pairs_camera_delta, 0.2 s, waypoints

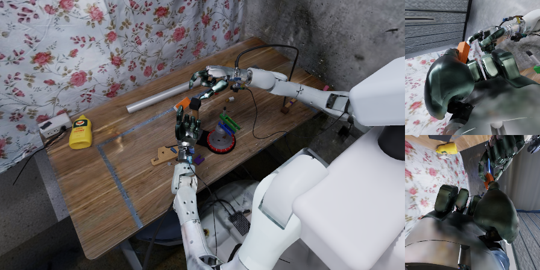R -23 -158 912, -67 70 -23, 66 71 23, 42, tips 40 -131 245, 41 -184 245, 37 -138 147, 59 -137 142, 72 -143 123. L -75 -108 901, 8 -86 -51, 21 -48 85, 18, tips -30 157 229, -30 186 228, -9 153 138, 12 156 132, 27 165 118. Camera 1002, 0 -59 -81

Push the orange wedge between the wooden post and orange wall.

R: position x=+10 y=-8 z=+19 rotation rx=+0.0 ry=+0.0 rz=-0.1 grip=+2 thumb thumb_x=+0 thumb_y=+0 thumb_z=+0 index index_x=+0 index_y=+0 index_z=+0 | L: position x=+2 y=+0 z=+7 rotation rx=-4.1 ry=-9.1 rz=+5.3 grip=-18 ring ring_x=+0 ring_y=+0 ring_z=+0
